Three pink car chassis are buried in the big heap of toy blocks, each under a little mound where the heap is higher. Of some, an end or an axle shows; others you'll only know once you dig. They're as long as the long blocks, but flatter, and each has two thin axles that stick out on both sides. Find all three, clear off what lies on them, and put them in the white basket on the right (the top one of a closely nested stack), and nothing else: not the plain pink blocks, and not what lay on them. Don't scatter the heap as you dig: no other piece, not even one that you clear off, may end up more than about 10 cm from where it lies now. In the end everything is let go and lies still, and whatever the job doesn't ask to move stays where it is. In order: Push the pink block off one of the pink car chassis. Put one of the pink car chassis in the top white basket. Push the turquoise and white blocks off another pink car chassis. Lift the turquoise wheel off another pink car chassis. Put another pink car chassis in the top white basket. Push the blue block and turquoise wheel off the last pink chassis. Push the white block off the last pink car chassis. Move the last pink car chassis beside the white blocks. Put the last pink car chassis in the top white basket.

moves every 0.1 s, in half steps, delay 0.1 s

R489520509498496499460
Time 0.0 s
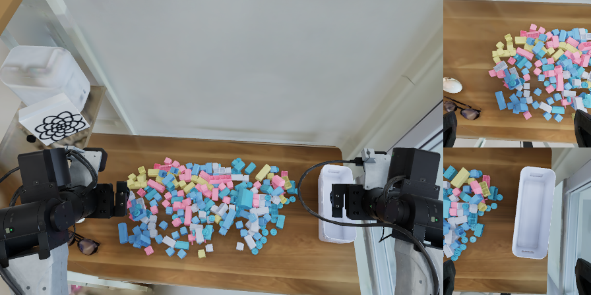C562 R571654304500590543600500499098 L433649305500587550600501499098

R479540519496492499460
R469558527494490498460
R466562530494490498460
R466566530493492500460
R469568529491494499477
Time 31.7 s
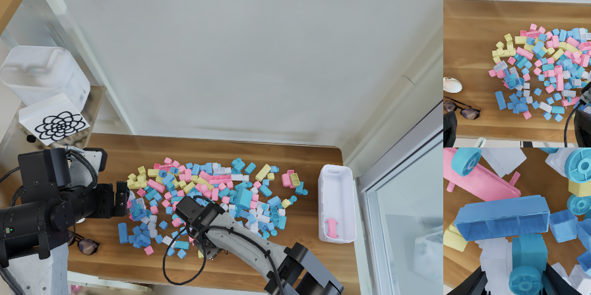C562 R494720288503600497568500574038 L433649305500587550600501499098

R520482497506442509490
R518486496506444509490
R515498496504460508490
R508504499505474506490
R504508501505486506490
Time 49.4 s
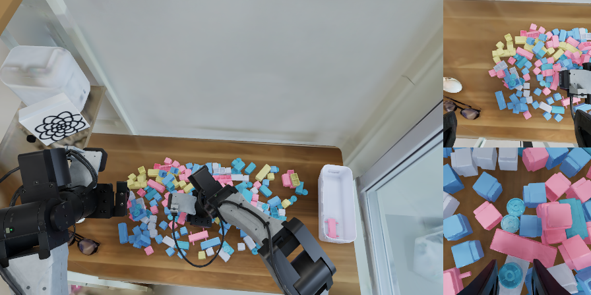C562 R469721310445584499499501600029 L433649305500587550600501499098

R500440493503496492500
R503438485509492487500
R508448479515488476500
R510456480521484468500
R507460480524480463500
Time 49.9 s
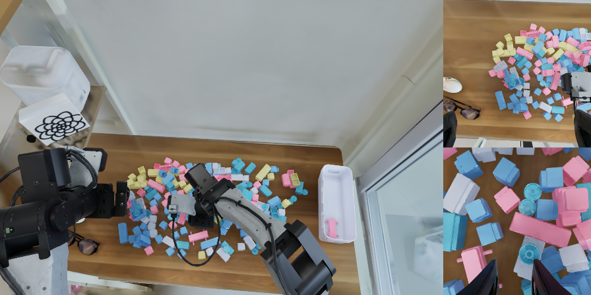C562 R473717305459591492496507600029 L433649305500587550600501499098

R510468483524478460500
R515478486523478457500
R518492486521478456500
R519510484518480454500
R522518484515480454500
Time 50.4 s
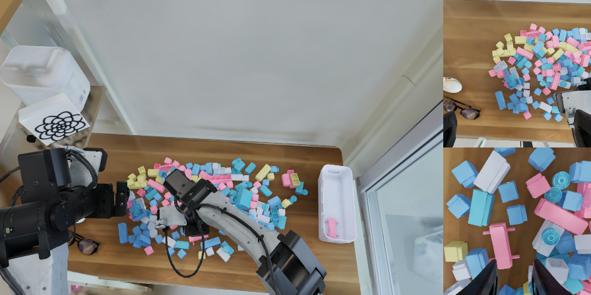C562 R475712299486599494482503598029 L433649305500587550600501499098

R517526490515486469500
R512530497514492483500
R512532497510496490500
R515528493506496492500
R510526493505496493500
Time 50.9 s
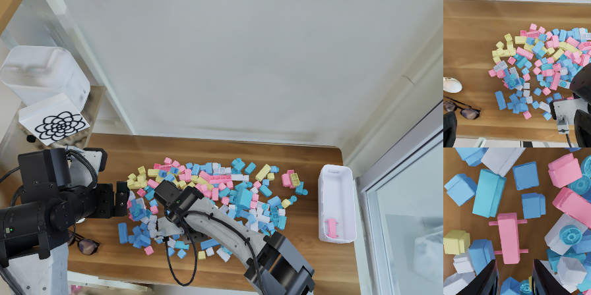C562 R477717297497600498478502597029 L433649305500587550600501499098

R507526493505496493500
R507528493505498493500
R506530492505498493500
R507532490503498492500
R510534490500498493500
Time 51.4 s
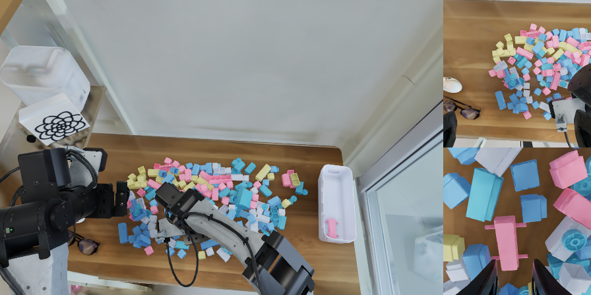C562 R477719297497600499477500597029 L433649305500587550600501499098

R509528491502498494500
R509522491502498494500
R509516491502498494500
R509516491502498494500
R509516491502498494500
R509516491502498494500
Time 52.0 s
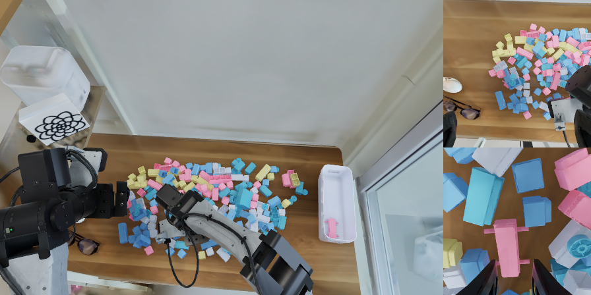C562 R477722297498600499477501597029 L433649305500587550600501499098

R506512495502498494500
R502506497
R503504500
hold
hold
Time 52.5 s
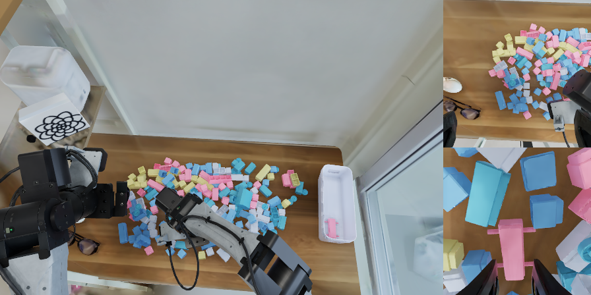C562 R478723296500600499476501597029 L433649305500587550600501499098

hold
hold
R500508500
R498516499
R501520498
R502520497
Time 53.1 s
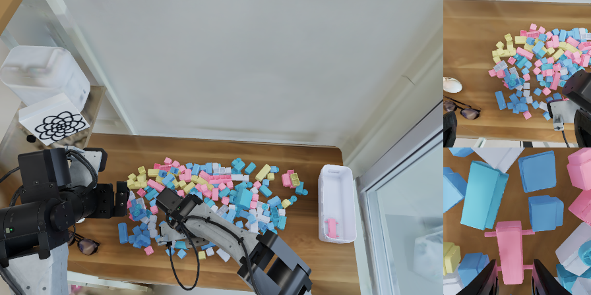C562 R478725296500600500476500597029 L433649305500587550600501499098

R502516497
R500514497
R500516497
R500516497
R501510498
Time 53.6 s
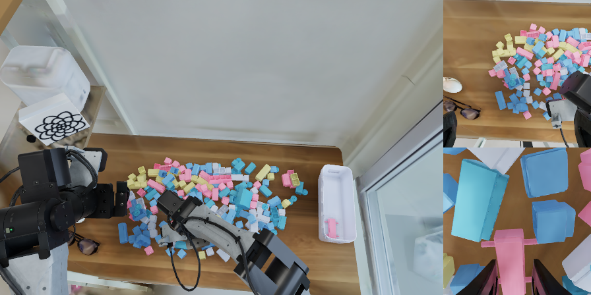C562 R478728296500600500476500597029 L433649305500587550600501499098

R501504498
hold
hold
R500500500500500500478
R500500500500500500478
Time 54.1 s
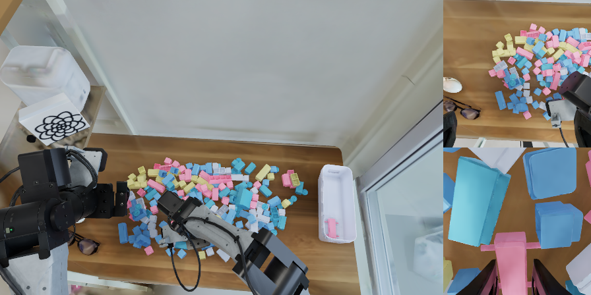C562 R478729296500600500476500597019 L433649305500587550600501499098

R500500500500500500489
R500500500500500500490
R501472498500500500490
R501444498500500500490
R503418502
R498394513506500509490
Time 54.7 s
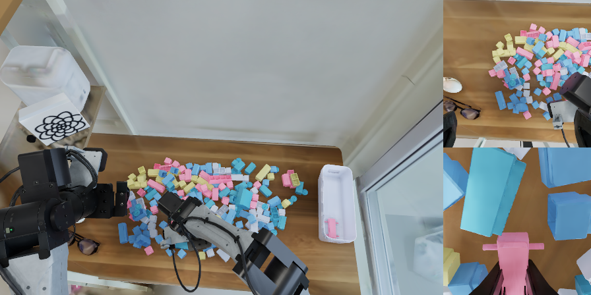C562 R480727294505600496476505597018 L433649305500587550600501499098

R511386523511516513490
R527382527512530514490
R546394533511544513490
R562408537509552511490
R573428532509554509490
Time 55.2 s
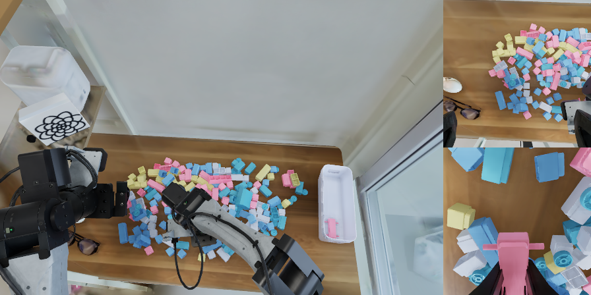C562 R487712297502600498491502600018 L433649305500587550600501499098

R583442522505554506490
R588454518504554505490
R589458520504554505490
R589460520505554503490
R588462518505552503490
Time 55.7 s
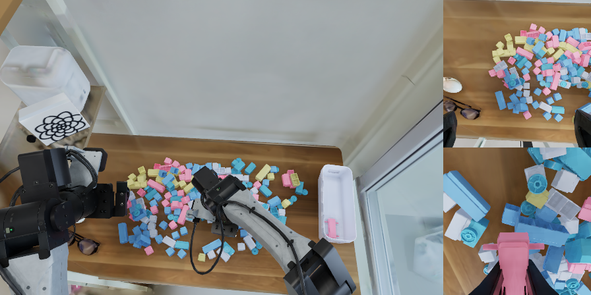C562 R504708302501600498524502597018 L433649305500587550600501499098

R586462517505552503490
R589462517505552503490
R589462517505552503490
R589464517505552503490
R590464515505552503490
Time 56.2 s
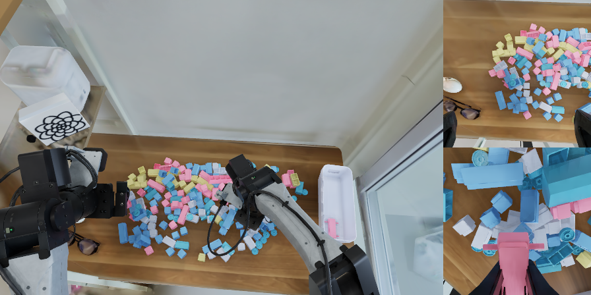C562 R521705306501600498554501584018 L433649305500587550600501499098

R588466514505550503490
R588466514506550502490
R587466513506550502490
R587466513506550502490
R588466511506550502490
